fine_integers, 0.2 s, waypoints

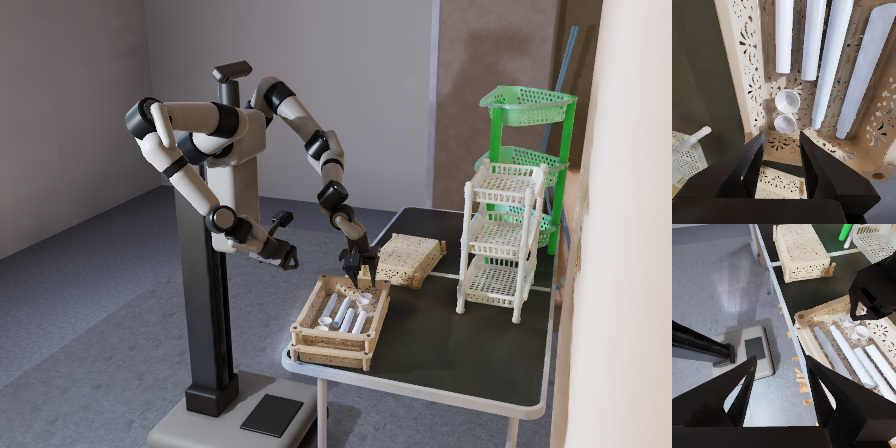R 260 -233 165, 20 72 -67, 96 -27 0, 60. L 458 -170 109, 19 -1 -98, -97 -14 -18, 43. Camera 918 -1653 842, -32 88 -34, 94 34 0
25959,-23272,16529,-19805,-15073,-8885,5979,45770,-17004,10942,-22789,19832,-2260,4324

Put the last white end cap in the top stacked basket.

25945,-23276,16514,-19810,-15061,-8867,5930,45325,-16740,14369,-22729,19760,-2170,5208
